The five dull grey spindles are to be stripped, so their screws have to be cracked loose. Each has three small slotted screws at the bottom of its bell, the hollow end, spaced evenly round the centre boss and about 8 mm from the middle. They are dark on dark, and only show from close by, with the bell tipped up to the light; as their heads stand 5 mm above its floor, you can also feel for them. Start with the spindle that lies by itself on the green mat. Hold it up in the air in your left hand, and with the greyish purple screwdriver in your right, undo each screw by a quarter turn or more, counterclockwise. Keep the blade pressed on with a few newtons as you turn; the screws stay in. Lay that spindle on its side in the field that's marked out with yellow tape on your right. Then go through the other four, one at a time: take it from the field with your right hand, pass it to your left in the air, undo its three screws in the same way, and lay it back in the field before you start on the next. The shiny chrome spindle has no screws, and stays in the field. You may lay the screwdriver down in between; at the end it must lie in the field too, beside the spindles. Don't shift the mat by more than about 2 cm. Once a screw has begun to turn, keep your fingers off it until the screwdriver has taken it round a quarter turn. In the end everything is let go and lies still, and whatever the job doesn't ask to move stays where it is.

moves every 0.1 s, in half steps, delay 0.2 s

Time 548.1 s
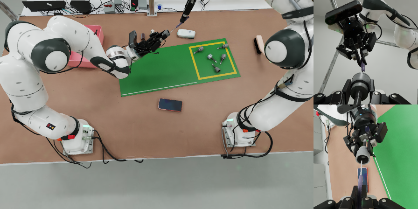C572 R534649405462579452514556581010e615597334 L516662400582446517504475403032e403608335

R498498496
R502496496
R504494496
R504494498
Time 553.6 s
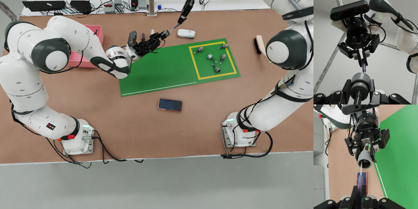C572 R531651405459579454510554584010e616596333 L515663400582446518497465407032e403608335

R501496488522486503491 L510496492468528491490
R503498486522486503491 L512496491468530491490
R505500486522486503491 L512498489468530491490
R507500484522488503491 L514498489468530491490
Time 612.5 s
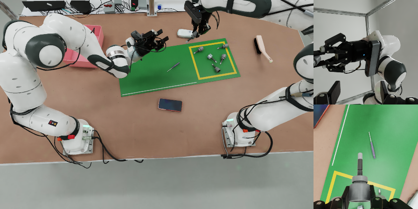C572 R560680412492599491452505588033e625589317 L516662400582446517447416489064e399609339

R540542490493480516490
R542546492493480514490
R542550494493478516490
R548558498493474516490
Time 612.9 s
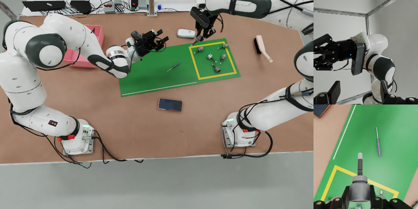C572 R568688413489599487443505582033e627589318 L516663400582446517447416489064e399609339

R536548500493480514490
R538554504493480514490
R538558506493480516490
R544568506493476516490
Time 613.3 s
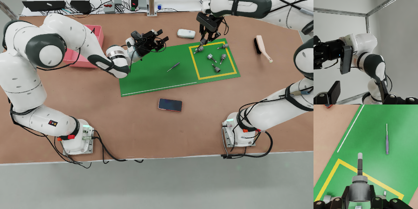C572 R576695413487598483434505575033e628589320 L516663400582446517447416489064e399609339

R536554506493482514490
R534558505493480514490
R532562505493478516490
R534572505491474518490
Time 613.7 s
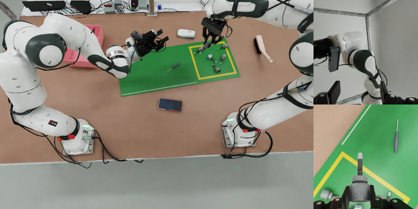C572 R584704414485596478427504568033e627590324 L516663400582446517447416489064e399609339

R526558505493480516490
R520568505493482514490
R512574504494482512490
R508580504492482512490
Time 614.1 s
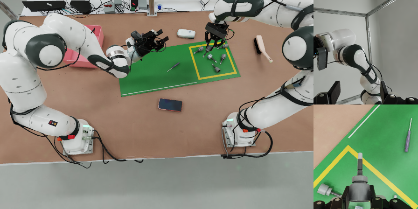C572 R591714414483595473420503559033e625593330 L516663400582446517447416489064e399609339

R502566506492486512490
R498560508494488512490
R492550512494490510490
R488542511496490510490
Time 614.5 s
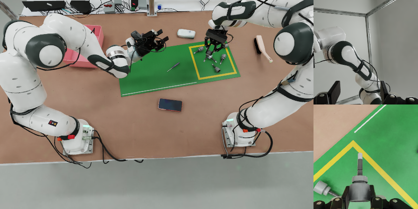C572 R594725414484593468415503553033e623596336 L516663400582446517447416489064e399609339

R484536509496490510490
R484532509496492510490
R484526509496494510490
R486522509498496510490e511516528
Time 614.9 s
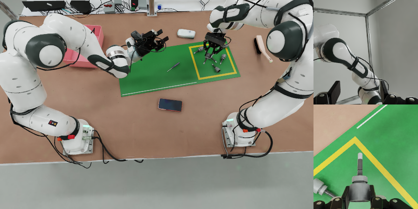C572 R594732414484592465413504548033e621599341 L516663400582446517447416489064e399609339

R486520509498496510490e513514527
R488518507498496510490
R494518508498494508490
R494514508498494506490
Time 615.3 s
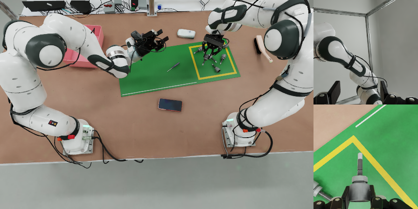C572 R593736414483591463412503547033e621601344 L516663400582446517447416489064e399609339

R492508508500494506490
R492504508500496506490
R492500506500496506490
R494500506
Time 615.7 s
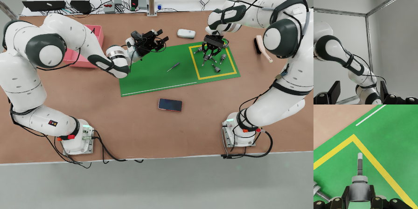C572 R593738414483591462411502546033e622602346 L516663400582446517447416489064e399609339

R494500506
R494500506
R494500504
R494500500
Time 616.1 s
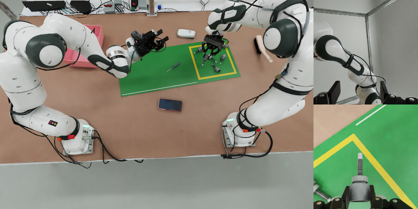C572 R593738415482591463411501545033e622602346 L516663400582446517447416489064e399609339

R494500498
R496498496
R498498496
R498496498
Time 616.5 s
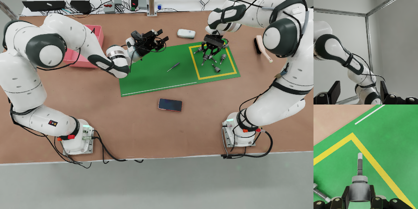C572 R593738415481591462410500544033e622603347 L516663400582446517447416489064e399609339

hold
hold
hold
R502514498
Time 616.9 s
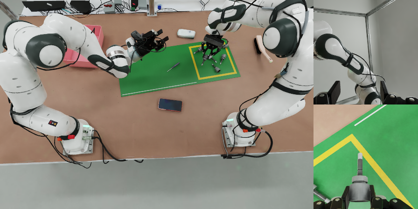C572 R592738415481590462410500544033e622603347 L516663400582446517447416489064e399609339

R502530498
R502544498
R502556500
R502560504
R500560506e509526532
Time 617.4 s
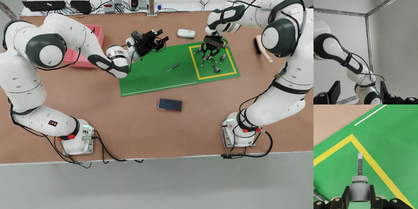C572 R592740414481590461410500544033e621604348 L516663400582446517447416489064e399609339

R500548506e513520527
R502536508
R508526508
R510520508504498494490
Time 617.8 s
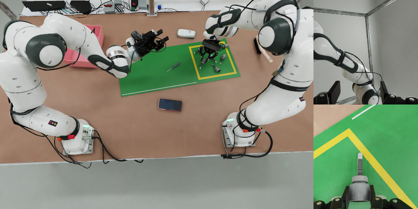C572 R591748414479590461411499545033e622607352 L516663400582446517447416489064e399609339

R506520506504498494490
R506520506504498494490e515508513
R506518506504498494490e516506511
R510514506502498494490
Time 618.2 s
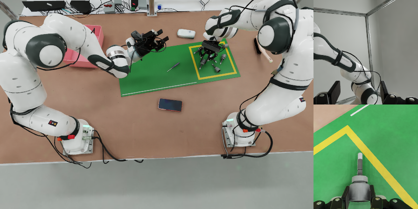C572 R591751414479589461411499546033e623609354 L516663400582446517447416489064e399609339

R512510506502500492519
R512508506502500492519
R510508504502498492519
R508508502502498492512
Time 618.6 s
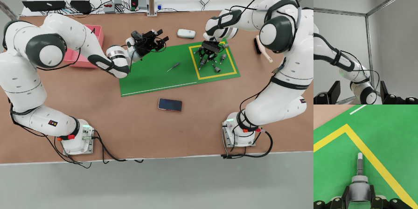C572 R591752414478589461411498545037e624609355 L516663400582446517447416489064e399609339

R508508502502500492500
R504506502
R504506500
R502504500
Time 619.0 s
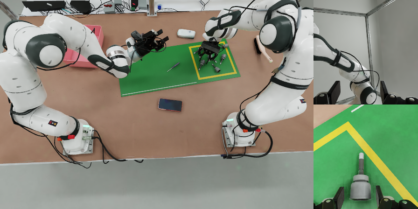C572 R592752415481590461410500545052e624609355 L516663400582446517447416489064e399609339

R502502498
hold
hold
R502452498
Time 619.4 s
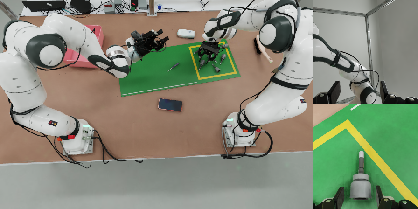C572 R592753415481590462411501545052e624609355 L516663400582446517447416489064e399609339

R502404500
R505382516506504496508
R509370530512508493508
R514402547523516485508
R520438557529520481500
R521474565533524477500
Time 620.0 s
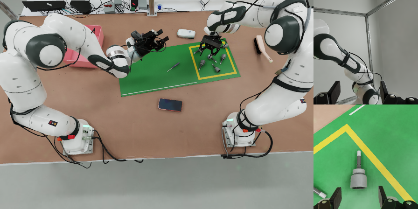C572 R593740420483593467412501548060e625605350 L516663400582446517447416489064e399609339

R519496567535524475500
R519504567535526473500
R517502565535526473500
R510500542525518483500
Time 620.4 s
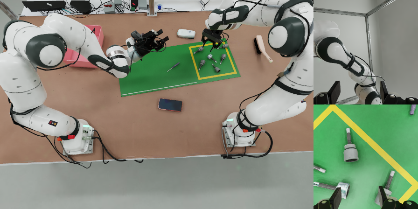C572 R596735433491599485419501558060e625602346 L516663400582446517447416489064e399609339

R507502532506520498500
R509504528491524514500
R513504535481530523500
R508506540475532531500
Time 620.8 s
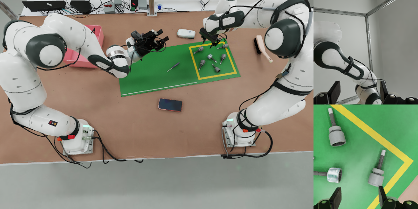C572 R597735440498600497426500567060e622602346 L516663400582446517447416489064e399609339

R500504536481520527500
R491506534481516527500
R483506527483516527500
R479502523483516527500
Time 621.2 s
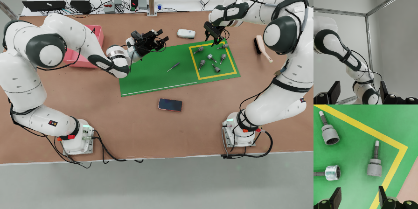C572 R601736444487599490438500578060e625606351 L516663400582446517447416489064e399609339

R481498519487510521500
R483498519487508521500
R481496519487510523500
R481496521487512527500
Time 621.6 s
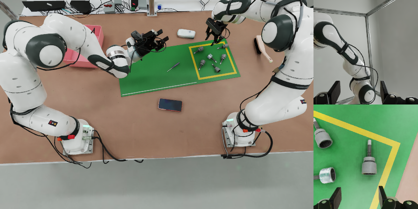C572 R601737447477596484446501584060e628610356 L516663400582446517447416489064e399609339

R483496521487512525500
R483496517491506522500
R481496513495502516500
R478494509498498512500
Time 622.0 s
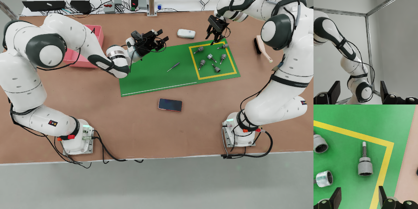C572 R602737449469593481452502588060e630613359 L516663400582446517447416489064e399609339

R476492505499498512500
R478490503500498510500
R480490501500498510500
R486492501500496508500
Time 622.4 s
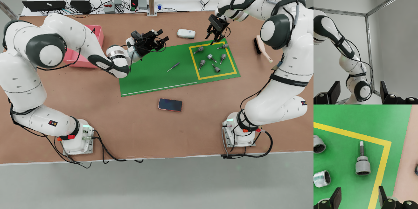C572 R601738450466592480453502588060e631614361 L516663400582446517447416489064e399609339

R492496502500498506500
hold
hold
R504502500
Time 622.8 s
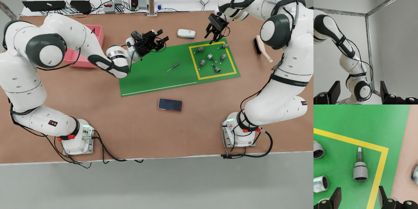C572 R599737450463591480452500588060e631614361 L516663400582446517447416489064e399609339

R504502500
hold
hold
hold
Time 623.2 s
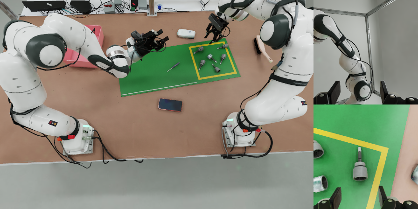C572 R599737451463590479452500588060e631615361 L516663400582446517447416489064e399609339

hold
R486520489500496500500
R473540481500492500500
R473542481500492498500
R469550481500494498500
R473550485
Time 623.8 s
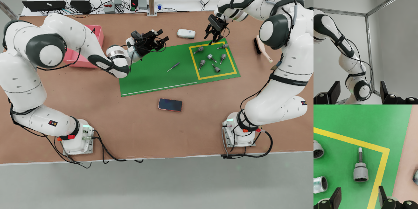C572 R598739449463590478451501587060e630616362 L516663400582446517447416489064e399609339

R480538489
R484536489
R486530489
R486528489
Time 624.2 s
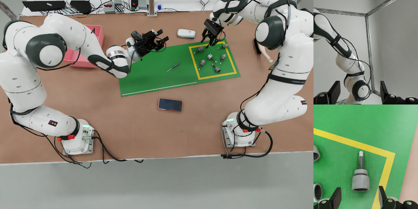C572 R594746447464590476449502586060e628619364 L516663400582446517447416489064e399609339

R488522490
R490520490
R490518490
R490520490
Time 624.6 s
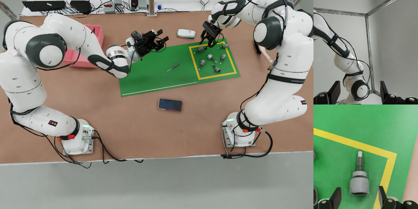C572 R593749447463590476449502586060e628620365 L516663400582446517447416489064e399609339

R489520488
R489522488
R490518490
R494512490
